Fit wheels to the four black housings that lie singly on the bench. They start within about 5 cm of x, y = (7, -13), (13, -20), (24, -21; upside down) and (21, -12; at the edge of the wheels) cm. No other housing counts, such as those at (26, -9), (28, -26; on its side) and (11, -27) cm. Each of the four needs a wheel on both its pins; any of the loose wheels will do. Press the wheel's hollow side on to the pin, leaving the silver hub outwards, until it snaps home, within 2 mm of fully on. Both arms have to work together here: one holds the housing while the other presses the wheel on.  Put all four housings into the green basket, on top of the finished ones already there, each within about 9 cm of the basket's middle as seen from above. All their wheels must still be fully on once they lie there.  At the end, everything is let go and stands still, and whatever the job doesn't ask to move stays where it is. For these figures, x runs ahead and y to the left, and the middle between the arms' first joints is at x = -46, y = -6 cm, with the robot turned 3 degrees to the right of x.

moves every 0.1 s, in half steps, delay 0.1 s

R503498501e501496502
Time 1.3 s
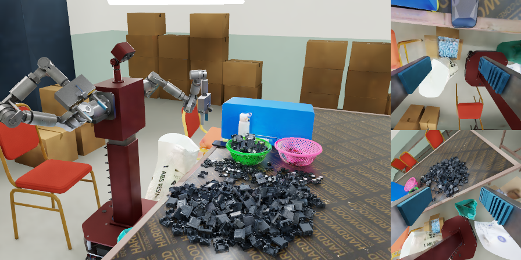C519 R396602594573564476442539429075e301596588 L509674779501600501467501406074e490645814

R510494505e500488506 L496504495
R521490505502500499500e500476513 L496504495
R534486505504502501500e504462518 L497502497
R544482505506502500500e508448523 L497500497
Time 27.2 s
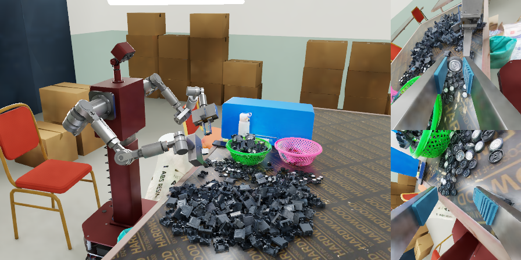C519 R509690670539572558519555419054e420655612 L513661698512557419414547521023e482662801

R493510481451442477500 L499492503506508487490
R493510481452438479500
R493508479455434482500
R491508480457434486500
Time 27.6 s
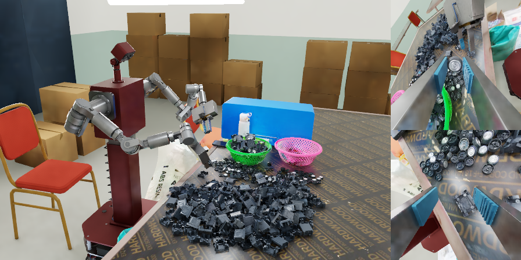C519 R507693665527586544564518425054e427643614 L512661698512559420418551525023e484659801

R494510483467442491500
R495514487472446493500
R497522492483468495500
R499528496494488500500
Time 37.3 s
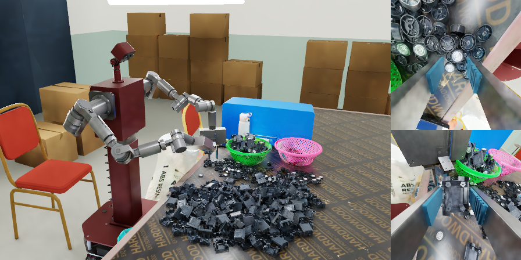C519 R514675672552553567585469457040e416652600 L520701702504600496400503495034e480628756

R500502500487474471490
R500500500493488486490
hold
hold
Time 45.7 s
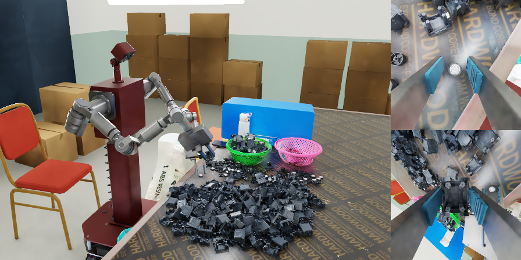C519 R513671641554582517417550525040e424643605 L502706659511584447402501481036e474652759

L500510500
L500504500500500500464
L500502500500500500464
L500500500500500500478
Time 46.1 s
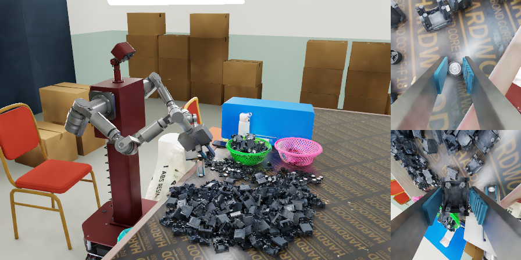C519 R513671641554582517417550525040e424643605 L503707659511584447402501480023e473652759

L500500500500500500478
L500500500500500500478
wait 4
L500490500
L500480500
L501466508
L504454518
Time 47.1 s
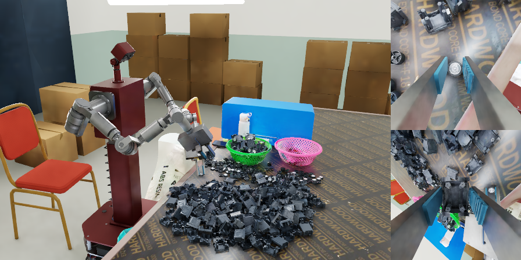C519 R513671641554582517417550525040e424643605 L502703659511584447402501481023e475652761

L514464546500496500490
L523480575
R499504515 L529494598502494499490
R501506532 L531500610500492500490
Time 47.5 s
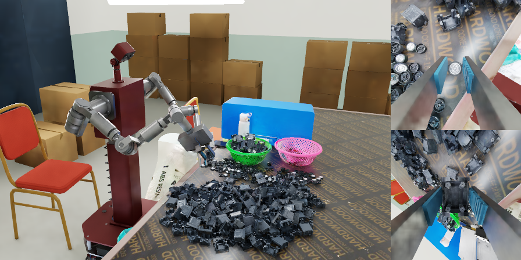C519 R513671642554582517417550525040e424643607 L507697674514584447402502478023e479655771

R501512563 L532502614501494502490
R502516589 L532502614503494501490
R504516599 L532500612502492499490
R503516597 L532500612500492500490
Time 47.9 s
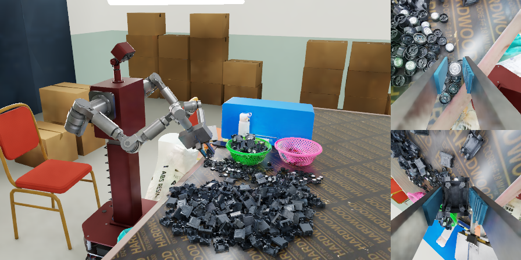C519 R514674658554582517417550525040e426644615 L513697697516584448404502473023e482660791

R500510572 L529504604500494500490
R501506544 L526508595500494500490
R502502523 L519520565
R500500506 L511530536
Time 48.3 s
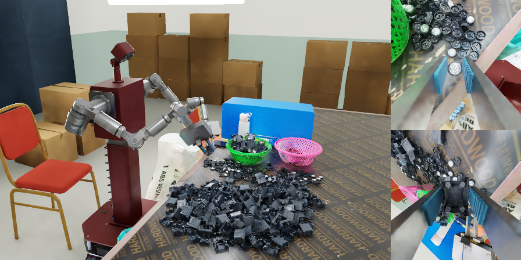C519 R514676669554582517417550524040e428644622 L519698717518584449405502469023e481663806

L504536516
L501538504
L500528500
L498518501
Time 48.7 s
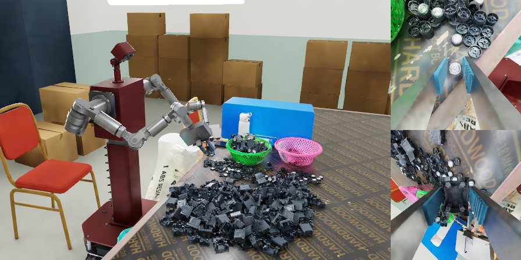C519 R514676669554582517417550524040e428644622 L519706719518584449405501469023e479665810

L498508501
hold
hold
hold
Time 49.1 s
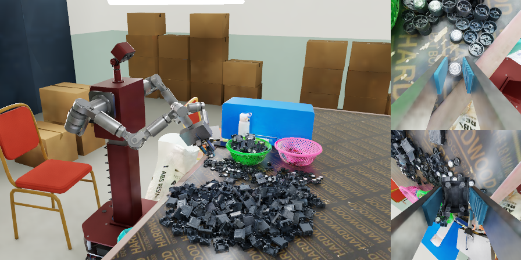C519 R514676669554582517417550524040e428644622 L519707719518584449405501469023e479666810

L500500500500500500514
L500500500500500500514
L500500500500500500510
hold
hold
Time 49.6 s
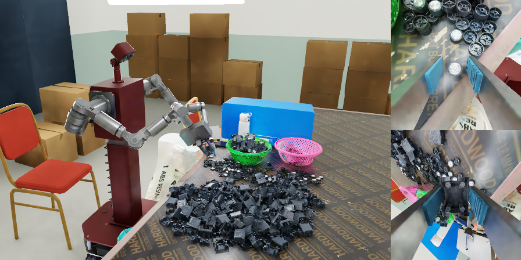C519 R514676669554582517417550524040e428644622 L519707719518584449405501469036e480665809

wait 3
L500492500
L500484500
L500480500514500503500
L499476503527502505500
L499482504543506508500
L498492507557510511500
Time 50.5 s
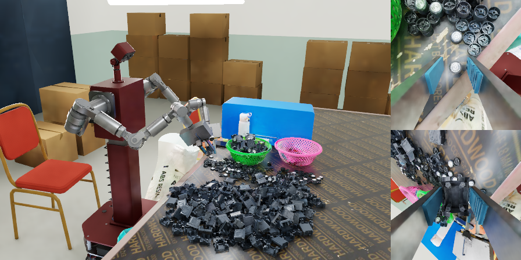C519 R514676669554582517417550524040e428644622 L519703720513593467404503471036e485656799

L499496503550510510500
L498504501540506511500
L501508502524504506500
L500506500510502503500e489500470
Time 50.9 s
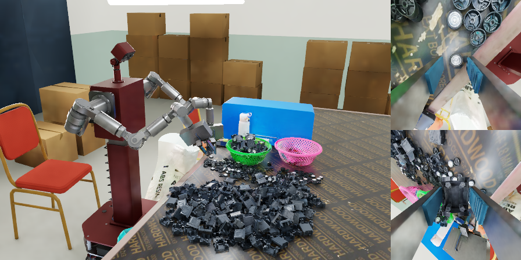C519 R514676669554582517417550524040e428644622 L518703720505600495403504477036e489644781

L501504502e491510486
hold
hold
hold
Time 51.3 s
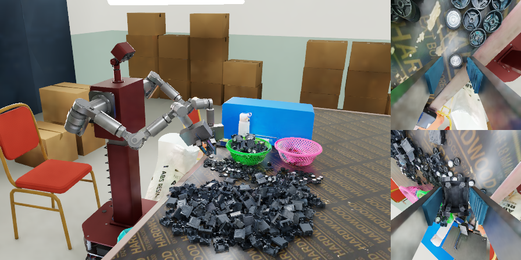C519 R514676669554582517417550524040e428644622 L518704721504600497403503477036e488644777

L500502500
L497506499
L497510499
L500512500
L500514500
L500516500
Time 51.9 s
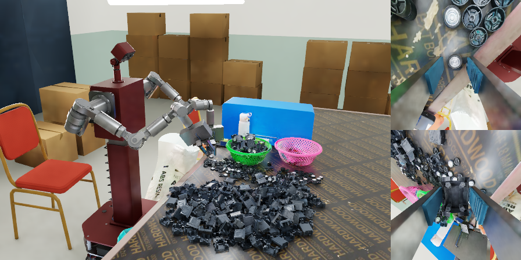C519 R514676669554582517417550524040e428644622 L518706721504600497403503477036e487645777

L500512500
L500508500e492514496
Le492512496
hold
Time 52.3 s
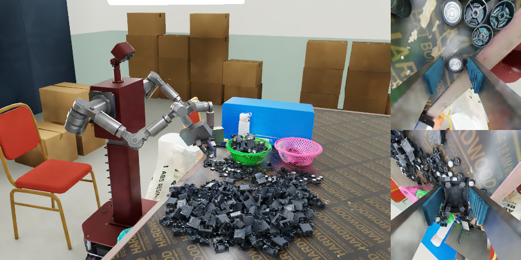C519 R514676669554582517417550524040e428644622 L518708721504600497403503477036e487646777

hold
hold
L499500498500500500464
L500500500500500500464
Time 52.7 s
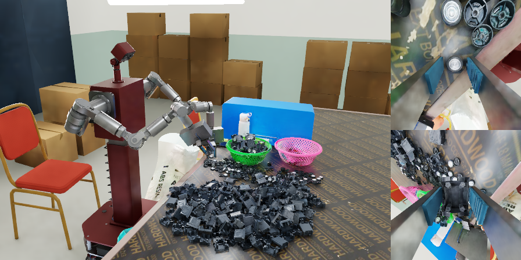C519 R514676669554582517417550524040e428644622 L518708721504600497403503477023e486647777

L500500500500500500478
L500500500500500500478
L500500500500500500478
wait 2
L500492500
L500484500
L500468494495504498490
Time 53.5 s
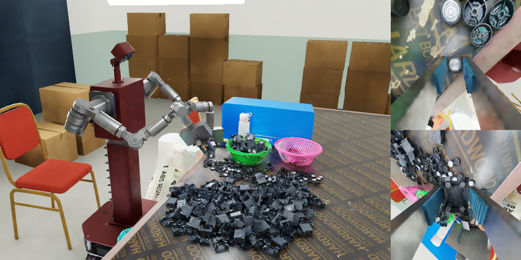C519 R514676669554582517417550524040e428644622 L518707721504600498403503477023e487646777

L500452487490508497490
L493440464475522494490
L488432443460534489490
L487426428449542482490
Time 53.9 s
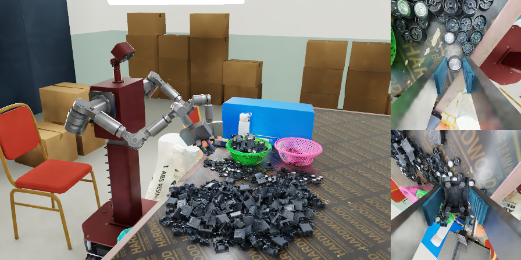C519 R514676669554582517417550524040e428644622 L517694713507597478400506493023e488647782

L484424421441546479490
L484422419439546473490
L484422419440544469490
L485432423448536468490
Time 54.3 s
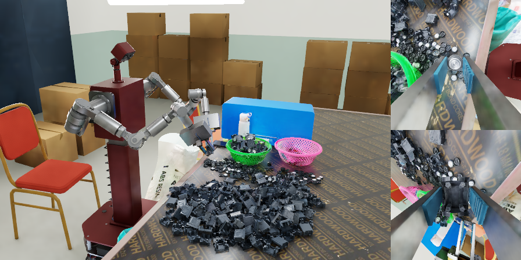C519 R514676669554582517417550524040e428644622 L514678695510575435407530521023e486655791

L487438424451532469490
L491468439467520480490
L498492452482508492490
L499504468492504496490
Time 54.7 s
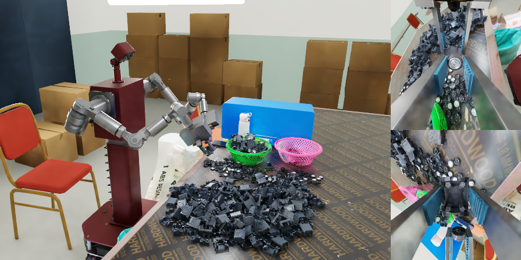C519 R514676669554582517417550524040e428644622 L512670681508555417418551525023e482661793

L500506481
L499504492
hold
hold
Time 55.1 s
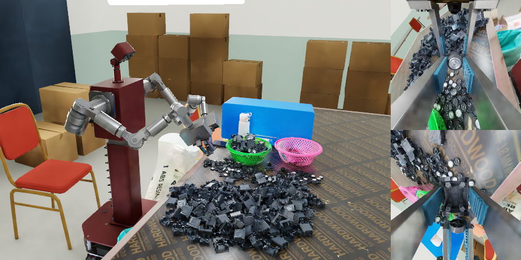C519 R514676669554582517417550524040e428644622 L512671679508554416418551525023e481662791

hold
L502500499
L505502496
L507504491500502500490
L509506488501504502490
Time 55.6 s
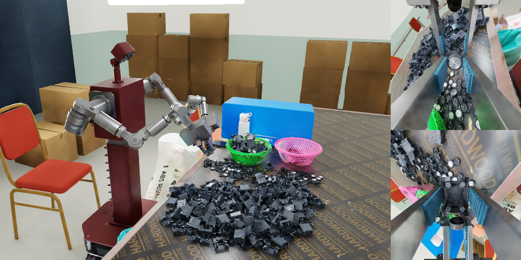C519 R514676669554582517417550524040e428644622 L513672679508554416418551526023e481662791

L505508485
L504510482
L502512482
L501510485
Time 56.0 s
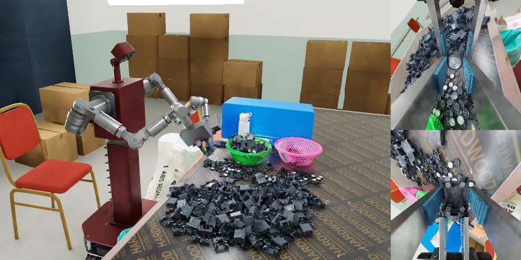C519 R514677669554582517417550524040e428644622 L514674675506554416418550527023e481661788

L500504494
hold
R499498504 L501498502
R499498504 L499498503
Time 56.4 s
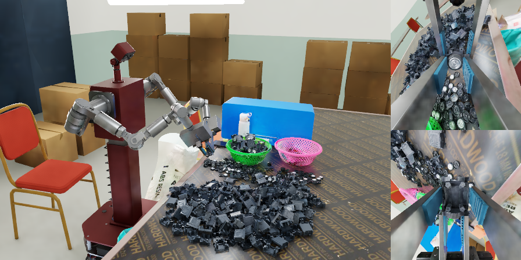C519 R514678668554583516417549525040e428645622 L514674674506555416418550527023e481661787

hold
hold
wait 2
L500498500500500500514
L500498500500500500512
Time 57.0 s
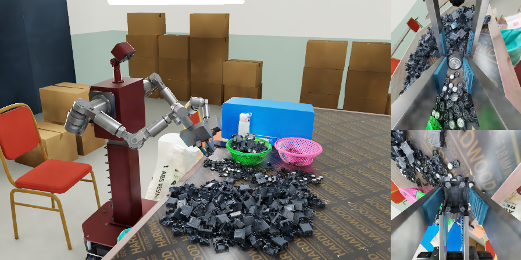C519 R514677668554583516417549525040e428645622 L514674675506555416418550527024e481661788

L500500500500500500508
hold
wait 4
L498494507
L499488515
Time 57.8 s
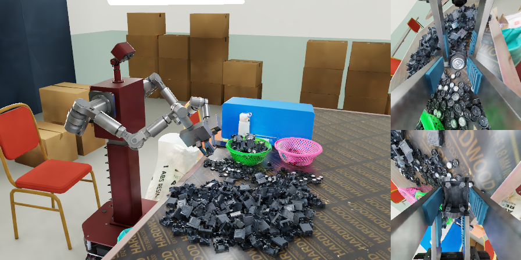C519 R514678669554583517416549525040e428645622 L515673675507554416418551527035e482660789

L504494535508502497500
L507500549516502492500
R499502498494486496490 L516524556535506485500
R500500500488470491490 L524546560553512481500
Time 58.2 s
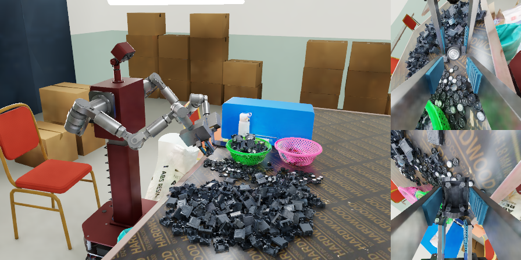C519 R514676671554582519416551519040e428645621 L515675684507565425421550536035e485655790

R500500500474442482490 L529554562560516483500
R500500500465420472490 L529558562562518484500
R499502498461414467490 L528558560562522488500
R501500497459410462490 L526558561563524492500
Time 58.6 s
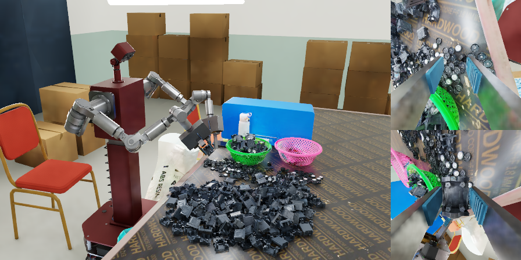C519 R514677671556577531434564461040e425645613 L522688698508592461434534567035e490640781

R501500497459410457490 L524556555556522497500
R500500500458412455490 L520550544547520500500e464454400
R499500498458416449490 L510548528530512502500e465482426
R499500498459418445490 L502544512516506503500
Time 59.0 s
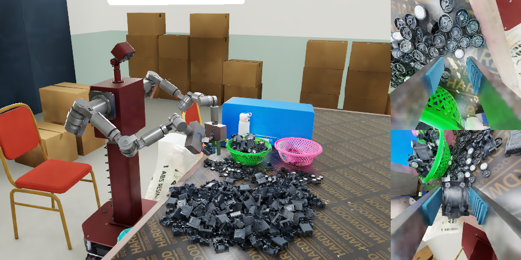C519 R514675671556569546503554416040e422646604 L525700708504600494444507583035e487630766

R499502498460422442490 L503530503506504500500
R500500500459422440490 L499516498
R500500500461428440490 L500508500
R500500500478458463490
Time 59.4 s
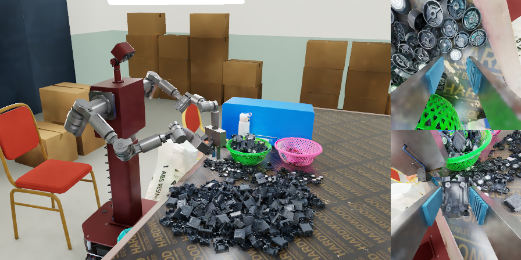C519 R514675672555560558563515424040e418648599 L525704708504600497446505584035e484629762

R500502500479458461490
R498500501467438438490
R500500500464436430490
R498502501475454447490
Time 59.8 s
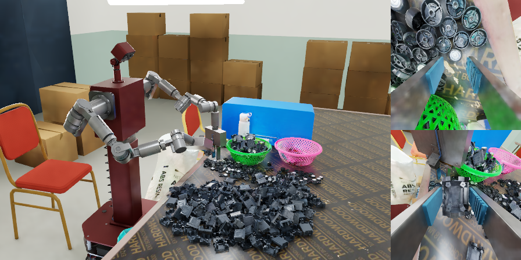C519 R514675672552552568585464462040e416651599 L525704708504600497446505584035e484630762

R500500500486472467490
R500500500493488486490 Le497508497
Le497508497
hold
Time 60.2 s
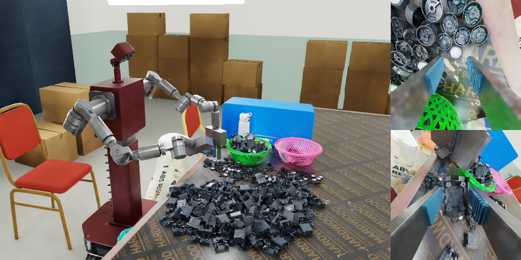C519 R515675671551549571583450475040e416653599 L526704709505600497446505584035e484630761

hold
hold
L498504501
L497506499
L497510499
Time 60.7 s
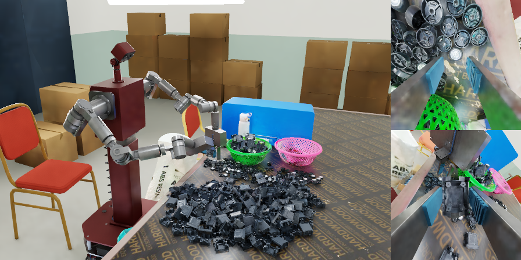C519 R515675671551549571583450475040e416653599 L526704708505600497446505584035e484631761

L495516498
L497516499
L499514498
L494508496
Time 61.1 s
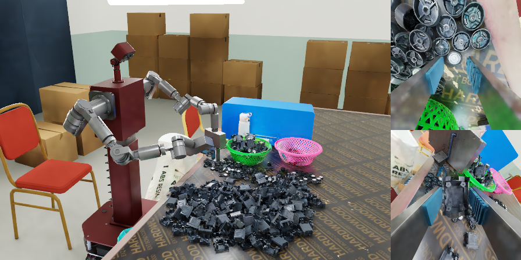C519 R515675671551549571583450475040e416653599 L525708708505600497446505584035e483632761

L492502495
L494502496
L495502498
hold
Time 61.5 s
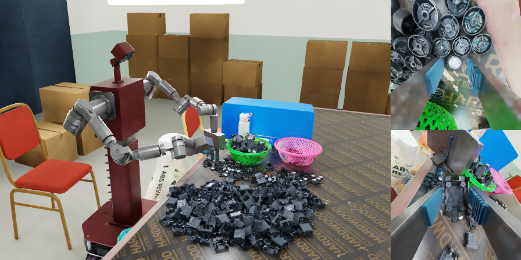C519 R515675671551549571583450475040e416653599 L524708707505600497446505584035e483633761

hold
hold
hold
L500500500500500500465
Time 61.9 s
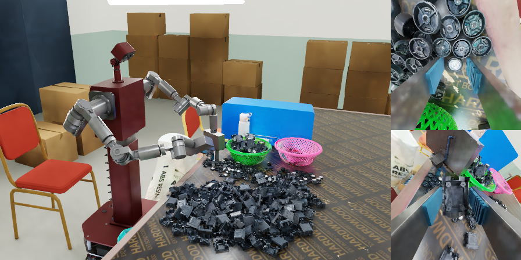C519 R515675671551549571583450475040e416653599 L523708707505600497446505584035e483633761

L500498500500500500465
L500498500500500500478
L500500500500498500478
L500500500500498500478
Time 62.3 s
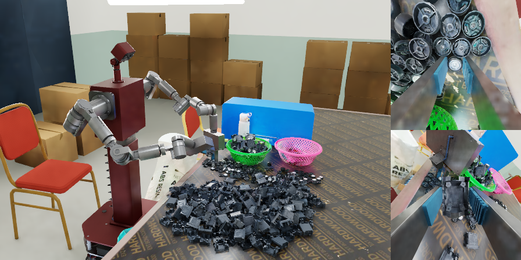C519 R515675671551549571583450475040e416653599 L523708707505600497445505584023e483633761

hold
hold
L500492500
L500484500
L499468496494498500490
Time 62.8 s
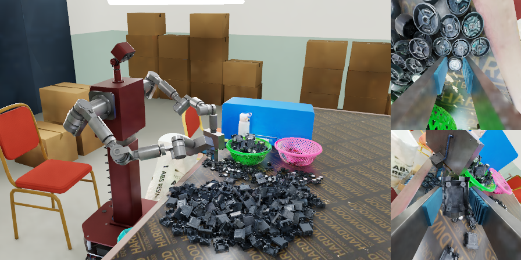C519 R515675671551549571583450475040e416653599 L523707707505600497445505584023e484634763

L497452492489496500490
L491444482472488499490
L486434467453480498490
L481434464442478504490
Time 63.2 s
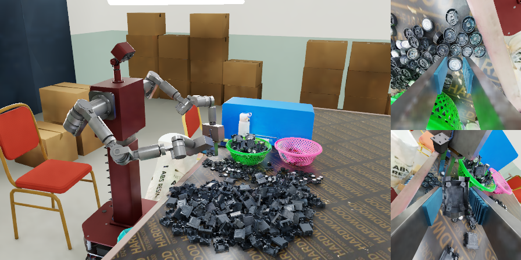C519 R515675671551549571583450475040e416653599 L522696703507598480440520577023e486638770

L476432458435476508490
L476430456433478514490
L476432456434480517490
L478436457437484520490
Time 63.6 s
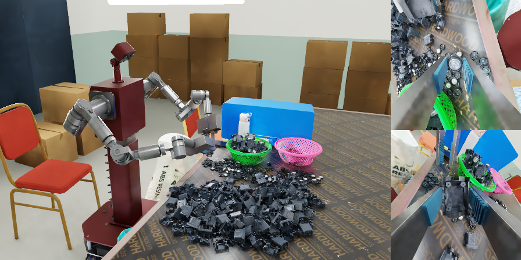C519 R515675671551549571583450475040e416653599 L516679692508574433425548545023e483657786

L480442456442488521490
L487470458462492514490
L495494462480496509490
L496502472491500505490
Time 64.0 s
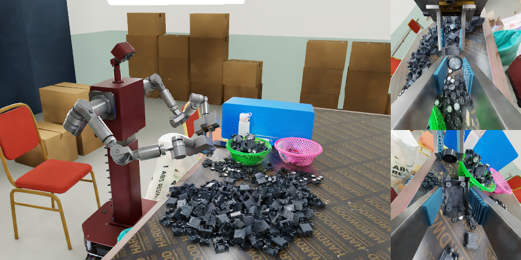C519 R515675671551549571583450475040e416653599 L513672683505552415417550526023e476667789

L500506481
L499504492
hold
hold
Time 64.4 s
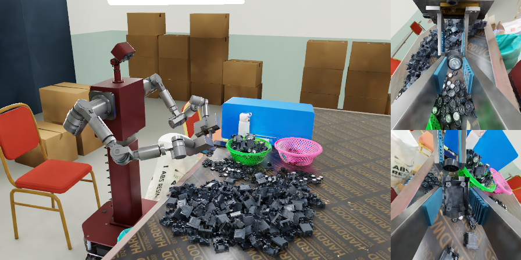C519 R515675671551549571583450475040e416653599 L513673680504550414417549525023e475668787

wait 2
L503502497
L504502494498502501490
L505504490
L505506485497502503490
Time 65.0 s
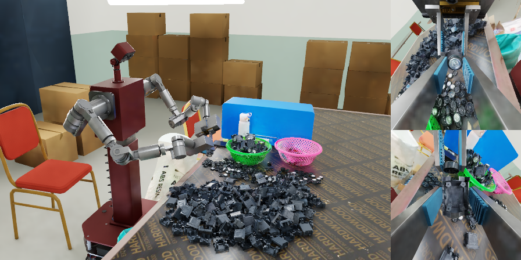C519 R515675671551549571583450475040e416653599 L513673679503550414417549525023e475668786

L502508482
L501508480
L502508482
L500508483
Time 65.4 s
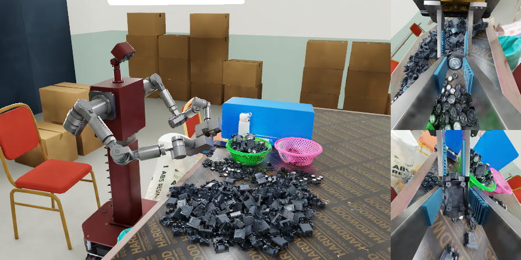C519 R515676670551549570583450475040e416653599 L514675675502549413416548525023e475667784

L498504490
hold
R498498505 L499498503
R498498505 L499496504
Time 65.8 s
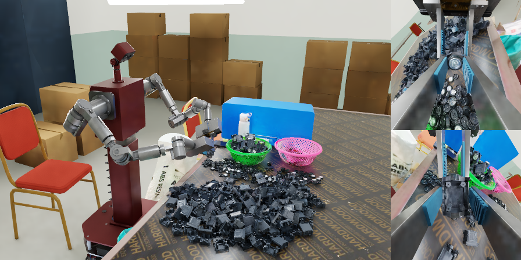C519 R515676669552550570582449475040e415653599 L514676675502549413416549525023e475667783

Le507496508
Le506496506
hold
hold
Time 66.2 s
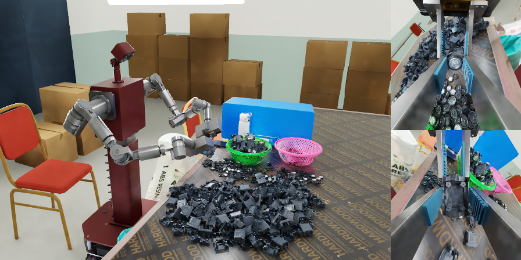C519 R515676670552550570583450475040e415653599 L514676675502549413416549525023e475667784

hold
R499500503502500499527
R499500503502500499527
R499498503500500500520
hold
